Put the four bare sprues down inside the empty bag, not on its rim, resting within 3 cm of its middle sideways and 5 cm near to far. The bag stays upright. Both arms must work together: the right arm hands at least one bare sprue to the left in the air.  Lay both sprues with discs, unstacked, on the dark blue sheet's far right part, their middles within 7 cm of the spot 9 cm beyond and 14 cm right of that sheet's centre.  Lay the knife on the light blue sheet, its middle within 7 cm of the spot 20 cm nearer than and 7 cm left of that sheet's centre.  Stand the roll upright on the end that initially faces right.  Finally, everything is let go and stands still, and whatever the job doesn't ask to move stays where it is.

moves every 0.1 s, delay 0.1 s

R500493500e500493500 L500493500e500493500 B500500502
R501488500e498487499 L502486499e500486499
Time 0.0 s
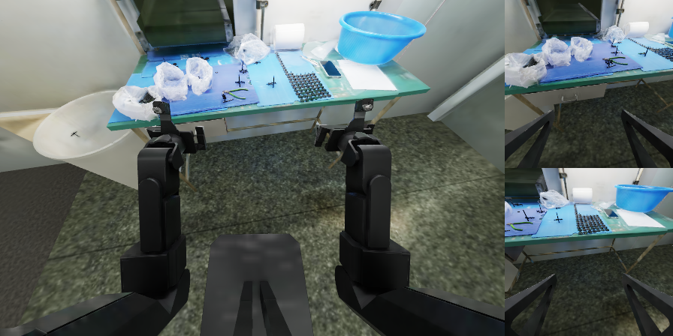C560 R567585339501537593600496500099e579609229 L450585336498537593600501502099e441609226

R501482500e498480499 L502479499e500480499
R500475500e499474499 L501473499e501474499
R500471499e499470499 L501469499e501469499
R500467499e499466499 L502466499e500465499
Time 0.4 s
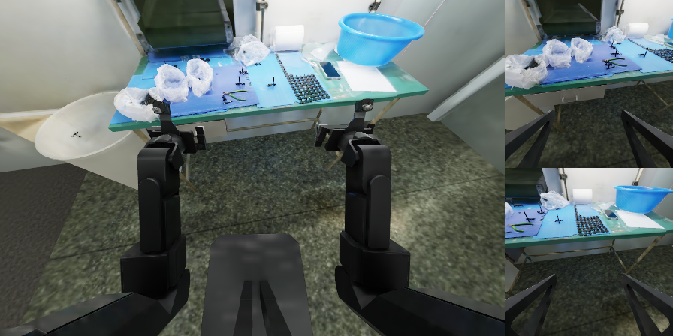C561 R565583335502537593600496499099e577608226 L447584333498538593600501501099e438608224

R500463500e498462499 L502462499e500462498
R500458501e498458499 L502458500e501458497
R500461502e498460498 L501459501503500500500e501460497
R501470501e498463494 L500466500e501463494
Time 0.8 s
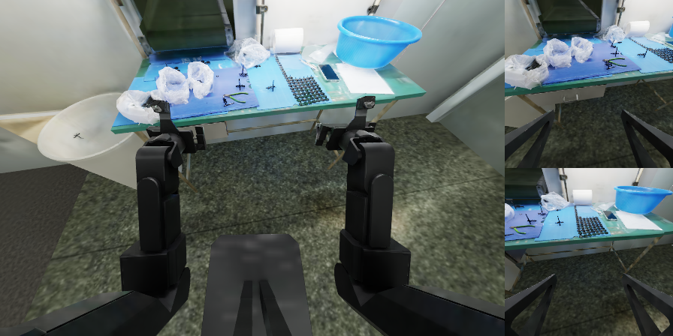C560 R563578337503538592600496499099e573605229 L445581336499539592600501501099e435605227

R501477501e498466493 L501474499e501466492
R501481500e498469493 L501477499e501469492
R501482499e498472494 L501480499e501472494
R501487499e498475494 L501481499e501475495
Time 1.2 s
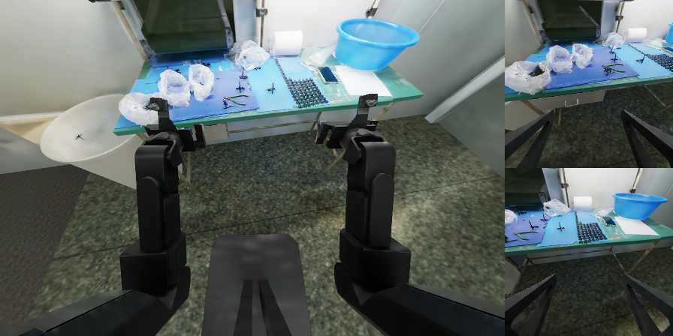C561 R567578338502535594600496499099e578605229 L449579336498536593600501502099e439606227

R500488498e498478495 L501485498e501478495
R500487499e499481497 L501487499e501481496
R500486500e499484498 L500489499e500484497
R500489500e499487498 L500492499e500487497
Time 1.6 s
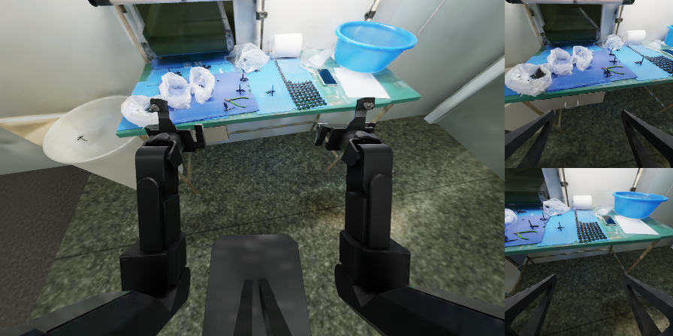C560 R566581338502536593600496499099e577607229 L448581336498536593600501502099e438607227

R500492500e499490499 L500495499e500490497
R499495500
R500496500
R500497500
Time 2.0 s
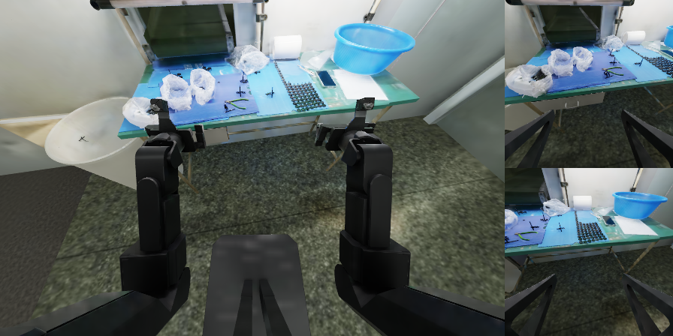C561 R570582335502537593600496499099e581607226 L452582334498536593600501502099e442608225

R500497501
R499498501
R499497501
R500497500
R500498500
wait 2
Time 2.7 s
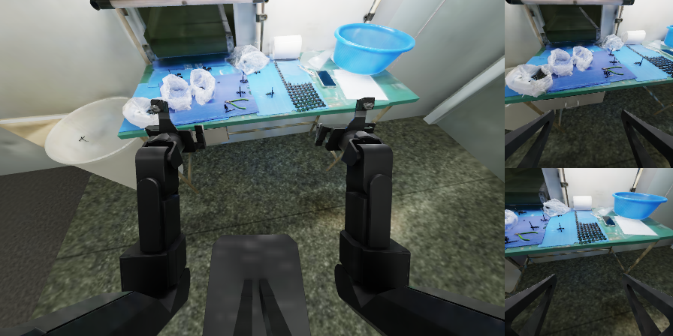C561 R570582335502537593600496499099e581607227 L452582333498537593600501502099e442608224

hold
B505500501
B510501502
B515501503
B519501504
B520502504
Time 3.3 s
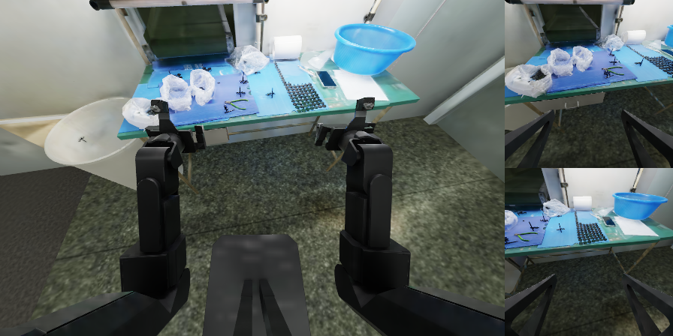C561 R570582336502537593600496499099e581607227 L452582334498537593600501502099e442608225

B521502504
B521503505
B521503505
B521503505
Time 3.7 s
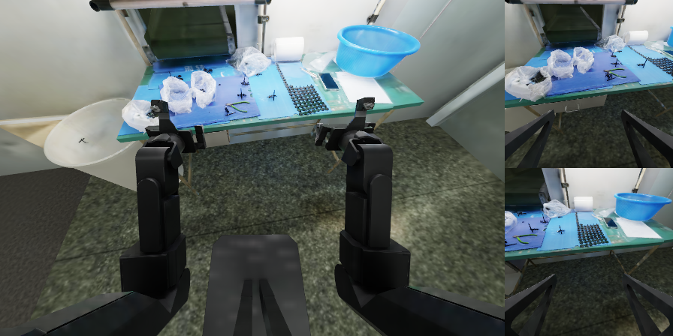C560 R564583339502537593600496500099e576608230 L446583336497537593600501502099e437609227

B521503504
B520503504
B520503504
B520503504
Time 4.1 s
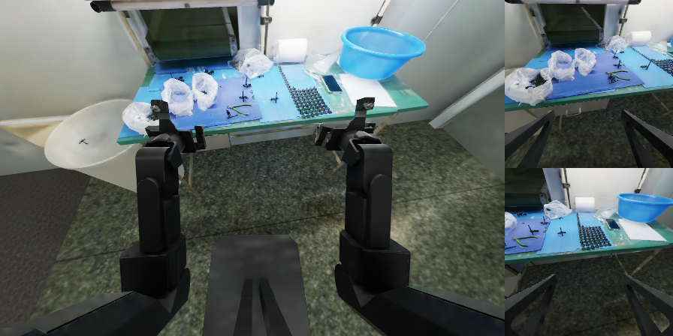C561 R563586335503537593600496499099e574612226 L445587333498537593600501501099e435612224

B520503505
B521503505
B521503504
B521503504
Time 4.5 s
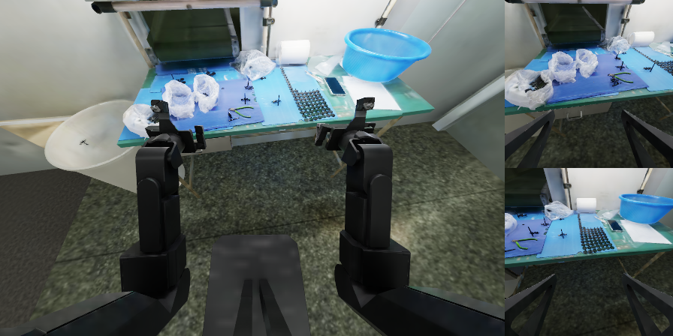C560 R566584337502537593600496499099e577610228 L448585335498537593600501502099e438610226

B521503504
B521502504
B520502505
B520503505
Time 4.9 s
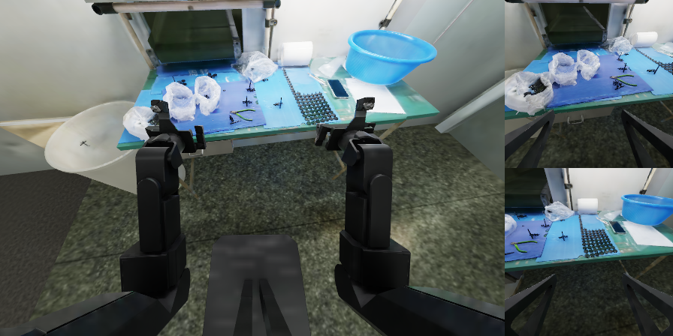C560 R570580340503537593600496499099e580606231 L452581338498537593600501501099e442606229

B520503505
B520503504
B521503504
B521503504
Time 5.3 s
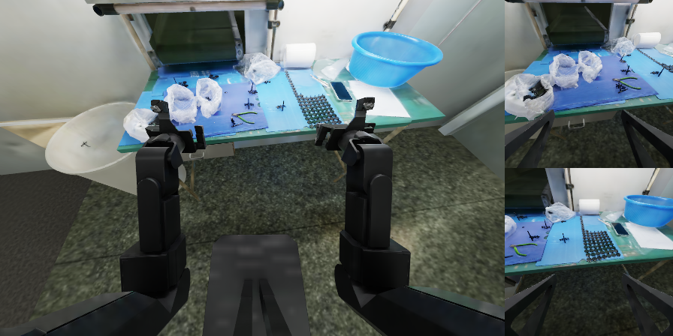C561 R563584339502537593600496499099e575609230 L445584337498537593600501502099e436610227

B521503504
B521503505
B521503505
B521503504
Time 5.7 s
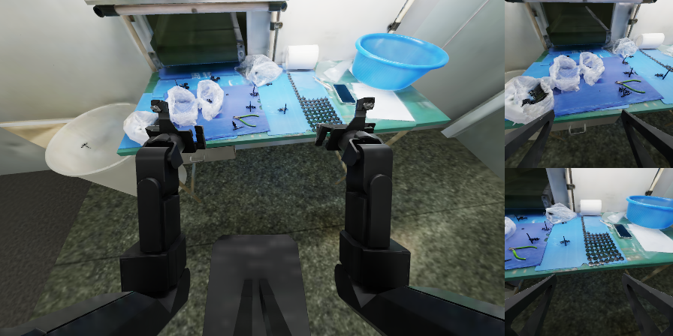C560 R565583337502537593600496499099e576609228 L447584335498537593600501502099e437609226

B521503504
B520503504
B520503505
B520502505
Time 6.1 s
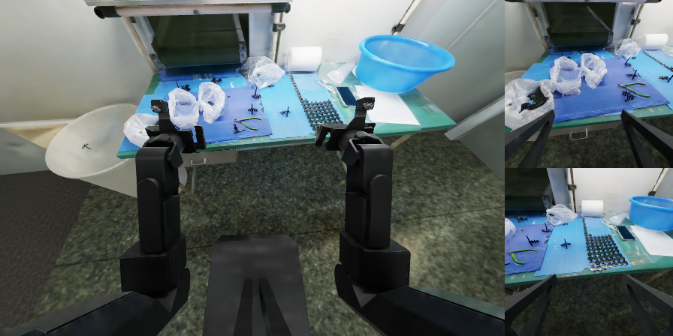C560 R566582339503537593600496498099e577607230 L448582338499537593600501501099e438608229

B521502505
B521502504
B521503504
B521503504
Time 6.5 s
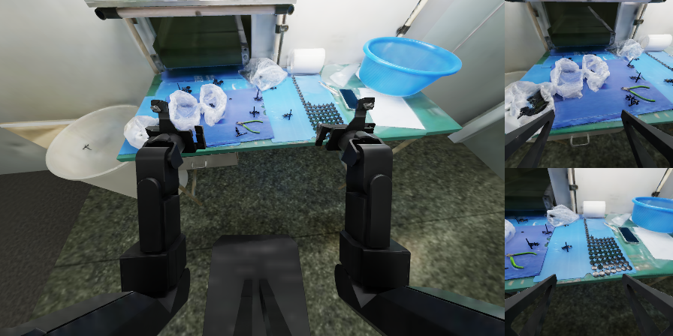C560 R560580338501537593600496500099e573606229 L442581335497537593600501503099e434606226

B521503504
B521503505
B520503505
B520503505
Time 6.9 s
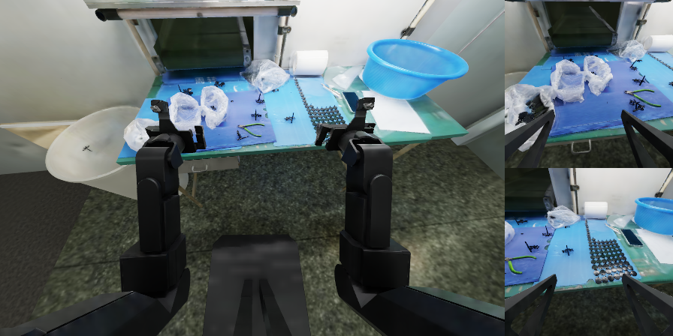C561 R565584337502537593600496499099e577609228 L447585335498537593600501502099e438610225

B520503504
B521503504
B521503504
B521503504
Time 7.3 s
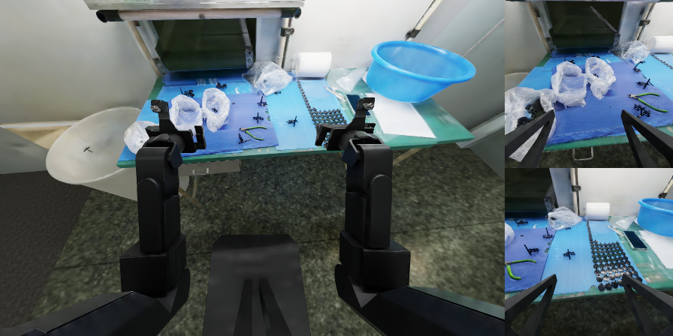C560 R565583338503537593600496498099e576609229 L447584337499537593600501501099e437609228

B521503504
B521503505
B521503505
B521502504
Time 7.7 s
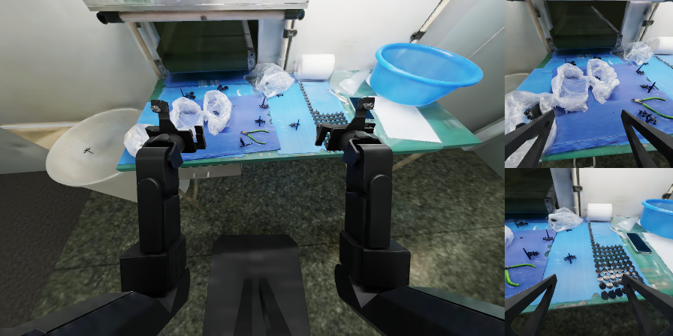C560 R564585341501537593600496500099e576611232 L446586338497537593600501503099e438611229

B520502505
B520502504
B520503504
B520503505
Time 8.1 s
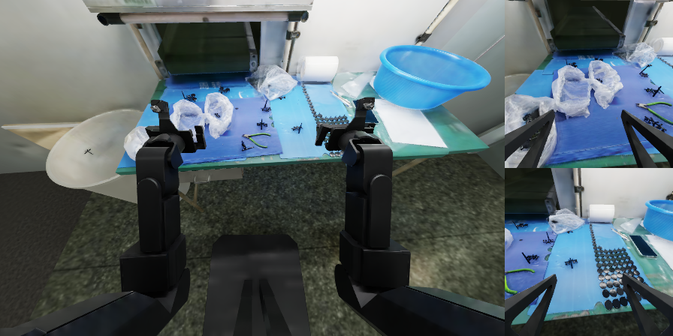C560 R564583335503537593600496498099e574608226 L446583334499537593600501501099e436609225

B521503505
B521503504
B521503504
B521503504
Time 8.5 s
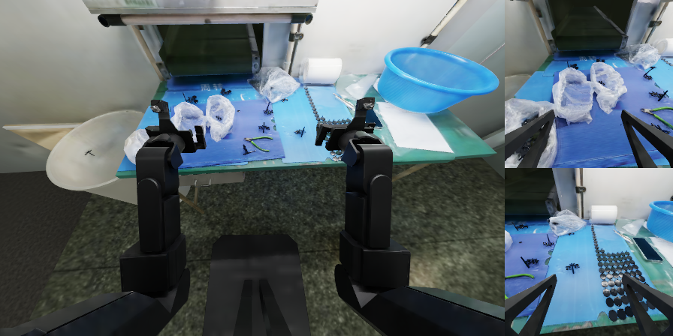C560 R566584341502537593600496499099e577609232 L448585339498537593600501502099e438610229

B521503505
B521503505
B521503505
B521503504
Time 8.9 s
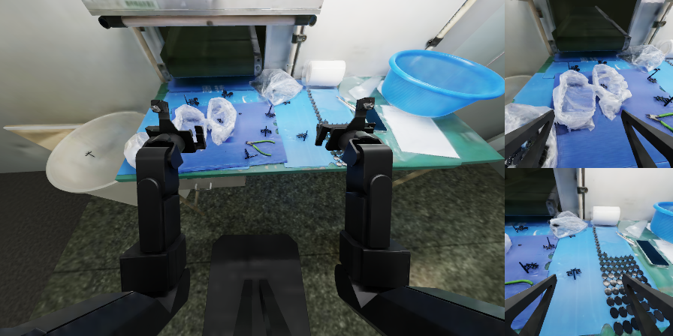C559 R565582338503537593600496498099e575608229 L447583337499537593600501501099e437608227

B521503504
B521502504
B520502505
B520502504
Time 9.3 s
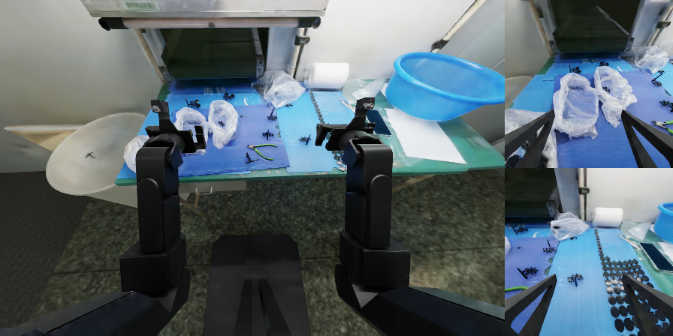C560 R565581341502537593600496500099e577606232 L447581338497537593600501502099e439607229

B520503504
B520503504
B521503505
B521503505
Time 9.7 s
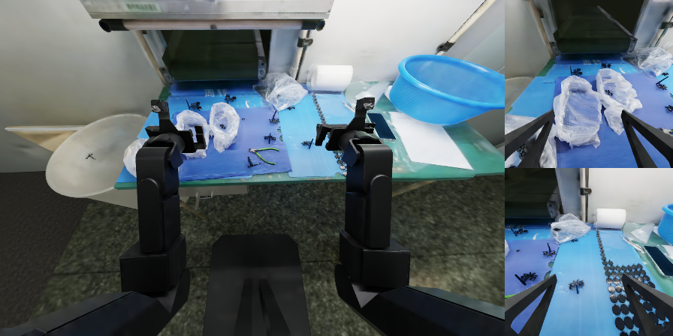C561 R564582336502537593600496499099e575608227 L446583335498537593600501502099e437608225

B521503505
B521503504
B521503504
B521503504
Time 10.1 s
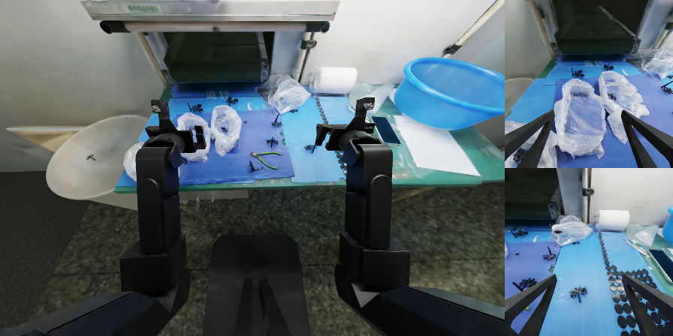C560 R568581334501537593600496500099e580607225 L450582331497537593600501503099e442607222

B521502504
B521502505
B521502504
B521503504
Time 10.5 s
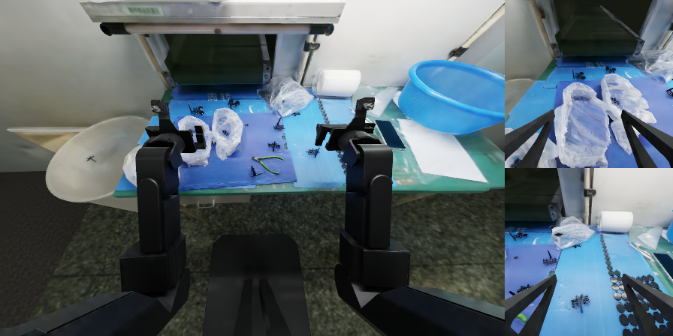C561 R566583338502537593600496499099e577609228 L448584335498537593600501502099e439609226

B521503505
B521503504
B521503505
B520503505
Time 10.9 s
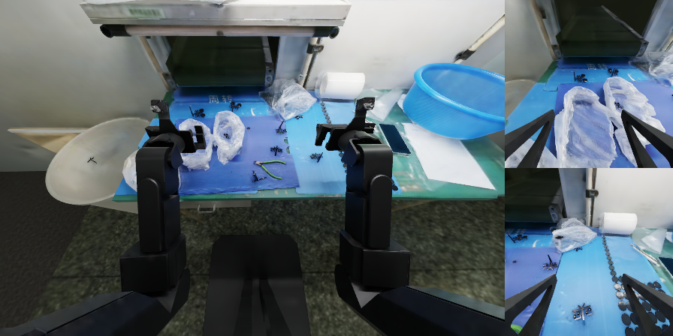C561 R565583335502537593600496499099e577609226 L447584333498537593600501502099e438609223

B520503504
B520503504
B521503504
B521502504
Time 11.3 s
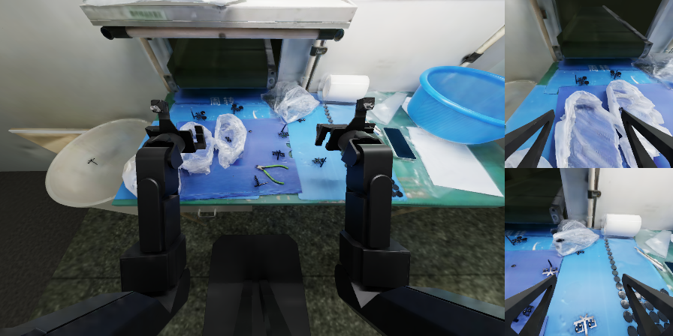C560 R566581338502537593600496499099e578607229 L448582336498537593600501502099e439607227

B521502505
B516502503
B511502502
B506502501
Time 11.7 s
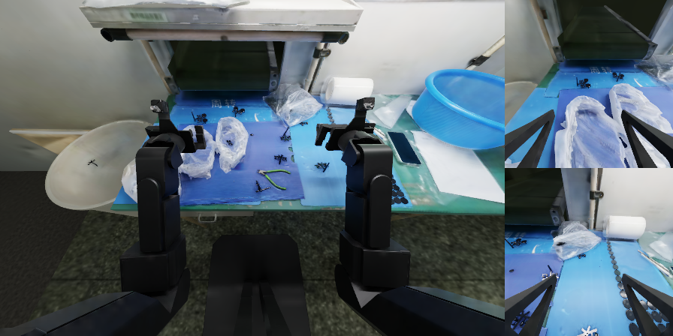C561 R561584334501537593600496500099e574609225 L443585331497537593600501503099e435610221

hold
hold
hold
R502501494498498500460 L508500497499502500460
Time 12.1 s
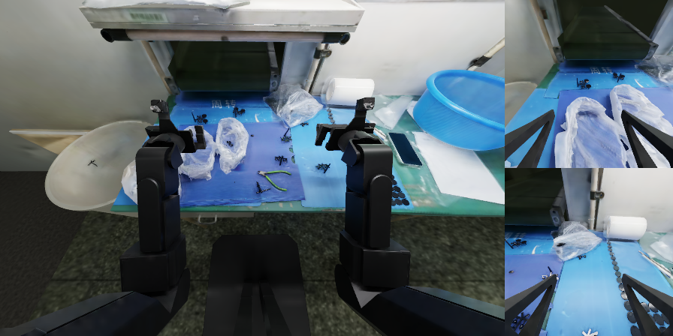C560 R566581337502537593600496499099e578606228 L448581335498537593600501502099e439607226

R503503487496495499460 L516502495498504501460
R508508470492489498460 L536503487496509502460
R516508456489485497477 L552505479493512502477
R522510446487483495493 L566504473492514501493
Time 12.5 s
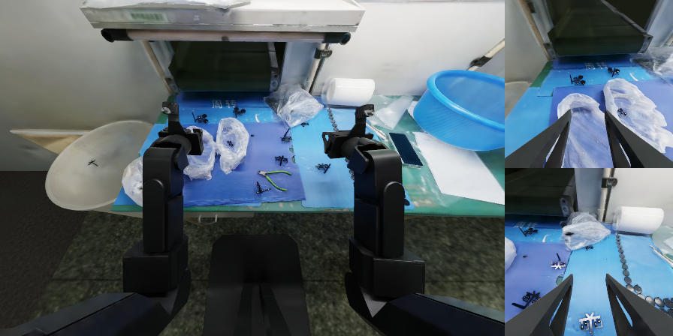C560 R566586327487548586599499516042e588602219 L459586332505545589600504492043e441607226

R520510442486481495500 L570500471493515500500
R519511450487483494500 L571500471493516500500
R517510459488485494500 L568501471493516501500e517501502
R508512479493490497500 L569501471493516501500e515500507
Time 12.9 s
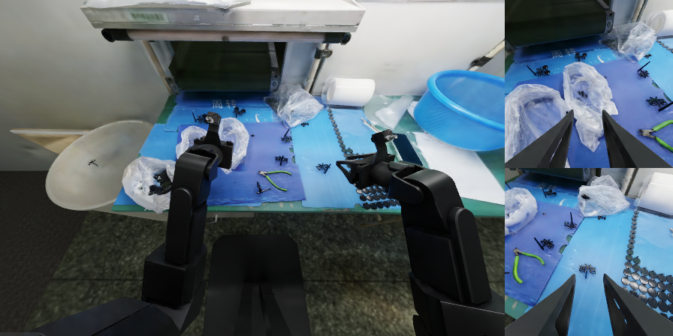C560 R571592306468565569591501542042e607591204 L486589322522557579596504471042e450608226

R504516493496495497500 L569501471493516502500
R499515503498498499500 L568501474493516500500
R499512507 L564503477492515500500
R498506505 L550512489493510501500e511498519
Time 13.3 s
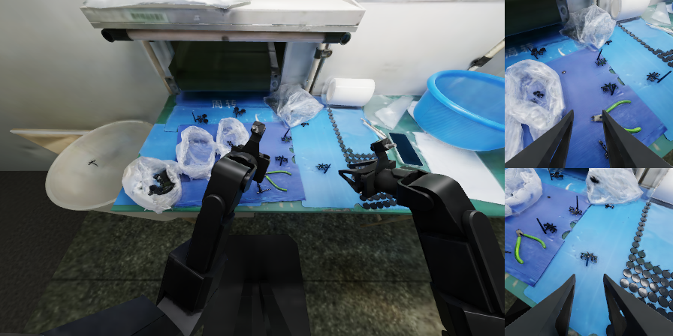C560 R573596305467568566589498546042e612586201 L508591313535564568588502453042e457609228

R498501504 L540516501496507501500e502497522
R499498504 L522514508500505503500
R499498504 L510513508
R499498504 L503507504e493498510
